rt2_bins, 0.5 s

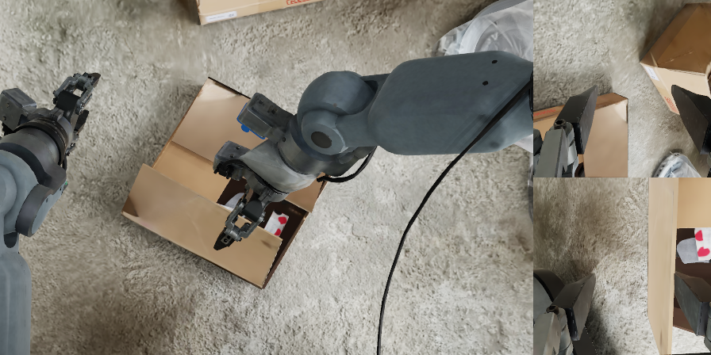R 287 73 173, -31 54 -79, 69 -45 -58, 62. L 498 232 243, 58 -26 -78, 63 -47 62, 61. Camera 136 38 1331, 19 -3 -98, -15 -99 0

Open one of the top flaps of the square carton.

0 83 161 141 125 138 158 103 128 128 128 128 128 128 104
